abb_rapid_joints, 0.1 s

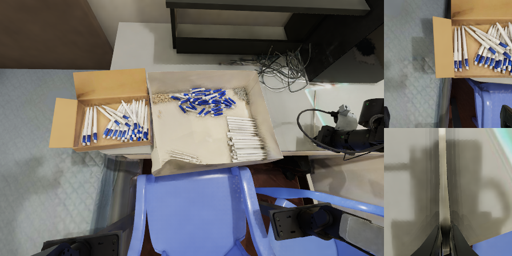R joints -25 81 40 -34 0 0, 243 -448 29, 25 -12 -96, -42 -91 1, 10. L joints 14 78 98 -84 6 12, 277 384 296, 45 0 -89, 2 -100 1, 98. Camera 153 35 530, 33 -8 -94, -11 -99 5
T_ROB_R: MoveAbsJ [-25.1,80.5,40.4,-33.9,0.4,-0.3], vmax, fine, tool0;
T_ROB_R: g_MoveTo 10.1;
T_ROB_L: MoveAbsJ [13.8,78.2,98.2,-83.9,6.0,11.6], vmax, fine, tool0;
T_ROB_L: g_MoveTo 98.2;

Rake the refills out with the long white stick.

T_ROB_R: MoveAbsJ [-25.1,87.8,47.0,-34.9,0.4,-0.2], vmax, fine, tool0;
T_ROB_R: g_MoveTo 6.0;
